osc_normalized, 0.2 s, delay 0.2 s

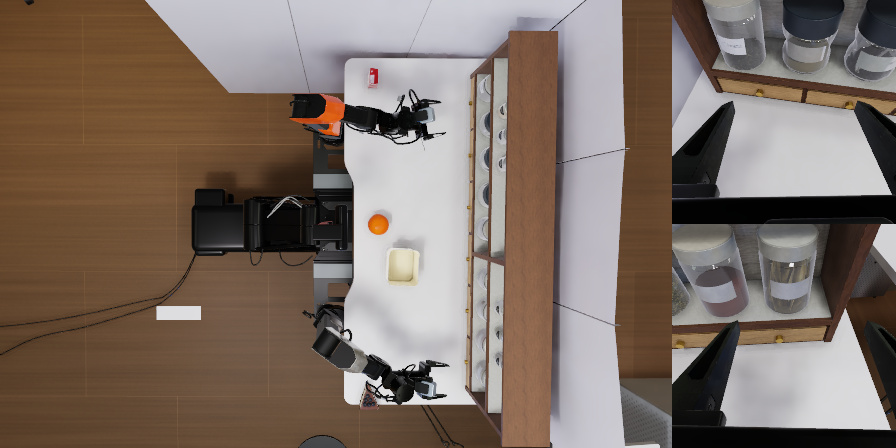R 376 -478 191, 96 -7 -26, -7 -100 1, 88. L 339 344 201, 92 17 -36, 19 -98 0, 92. Camera 10 55 2001, 1 -3 -100, 100 2 1

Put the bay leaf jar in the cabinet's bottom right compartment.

[-0.031, -0.001, 0.014, 0.000, 0.000, 0.000, -0.89, 0.000, 0.000, 0.000, 0.000, 0.000, 0.000, -1.00]
